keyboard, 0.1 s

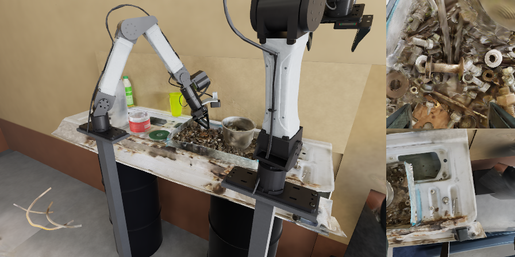R 364 28 619, 27 87 40, 83 0 -56, 98. L 61 368 906, 49 87 -2, -5 0 -100, 59. Camera 440, 0 40 92, 100 0 0

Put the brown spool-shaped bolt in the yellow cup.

L> x1
